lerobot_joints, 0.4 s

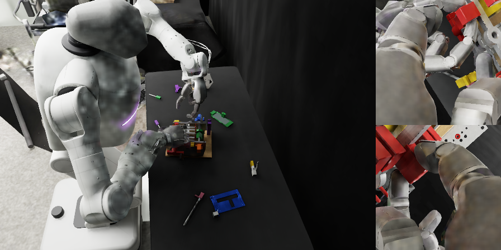R joints 33 -52 15 119 -110 -23 -38, 303 18 127, 12 71 -70, -98 21 5, 16, tips -43 -82 195, -42 -106 196, -24 -78 97, -5 -82 91, 16 -87 80. L joints 85 -44 -6 93 -71 38 1, 345 74 191, -66 -20 -72, 73 -42 -55, 47, tips -50 67 199, -48 123 199, -25 77 99, -5 79 94, 14 83 85. Camera 259 -829 1058, 8 68 -73, 99 -12 0
{"right_j1.pos": 32.5, "right_j2.pos": -51.6, "right_j3.pos": 14.9, "right_j4.pos": 119.2, "right_j5.pos": -109.7, "right_j6.pos": -23.0, "right_j7.pos": -37.9, "right_grip.pos": 17, "right_thumb_x.pos": -42.7, "right_thumb_y.pos": -82.5, "right_thumb_z.pos": 194.7, "right_index_x.pos": -41.6, "right_index_y.pos": -106.5, "right_index_z.pos": 195.6, "right_middle_x.pos": -24.3, "right_middle_y.pos": -77.8, "right_middle_z.pos": 96.6, "right_ring_x.pos": -4.5, "right_ring_y.pos": -81.7, "right_ring_z.pos": 91.4, "right_little_x.pos": 16.2, "right_little_y.pos": -87.3, "right_little_z.pos": 80.5, "left_j1.pos": 84.6, "left_j2.pos": -44.0, "left_j3.pos": -6.4, "left_j4.pos": 92.5, "left_j5.pos": -70.8, "left_j6.pos": 37.5, "left_j7.pos": 1.4, "left_grip.pos": 50, "left_thumb_x.pos": -49.6, "left_thumb_y.pos": 67.2, "left_thumb_z.pos": 198.8, "left_index_x.pos": -47.7, "left_index_y.pos": 122.8, "left_index_z.pos": 198.8, "left_middle_x.pos": -25.3, "left_middle_y.pos": 76.8, "left_middle_z.pos": 99.3, "left_ring_x.pos": -5.3, "left_ring_y.pos": 79.2, "left_ring_z.pos": 94.0, "left_little_x.pos": 13.7, "left_little_y.pos": 82.8, "left_little_z.pos": 84.6}

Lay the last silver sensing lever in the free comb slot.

{"right_j1.pos": 30.7, "right_j2.pos": -51.1, "right_j3.pos": 16.4, "right_j4.pos": 118.4, "right_j5.pos": -110.2, "right_j6.pos": -22.4, "right_j7.pos": -36.9, "right_grip.pos": 0, "right_thumb_x.pos": -42.7, "right_thumb_y.pos": -82.4, "right_thumb_z.pos": 194.7, "right_index_x.pos": -41.6, "right_index_y.pos": -106.4, "right_index_z.pos": 195.6, "right_middle_x.pos": -24.3, "right_middle_y.pos": -77.8, "right_middle_z.pos": 96.6, "right_ring_x.pos": -4.5, "right_ring_y.pos": -81.7, "right_ring_z.pos": 91.4, "right_little_x.pos": 16.2, "right_little_y.pos": -87.4, "right_little_z.pos": 80.4, "left_j1.pos": 84.6, "left_j2.pos": -44.0, "left_j3.pos": -6.4, "left_j4.pos": 92.5, "left_j5.pos": -70.8, "left_j6.pos": 37.5, "left_j7.pos": 1.4, "left_grip.pos": 52, "left_thumb_x.pos": -49.3, "left_thumb_y.pos": 67.9, "left_thumb_z.pos": 198.7, "left_index_x.pos": -47.6, "left_index_y.pos": 122.6, "left_index_z.pos": 198.8, "left_middle_x.pos": -25.3, "left_middle_y.pos": 76.8, "left_middle_z.pos": 99.3, "left_ring_x.pos": -5.3, "left_ring_y.pos": 79.2, "left_ring_z.pos": 94.0, "left_little_x.pos": 13.7, "left_little_y.pos": 82.8, "left_little_z.pos": 84.6}
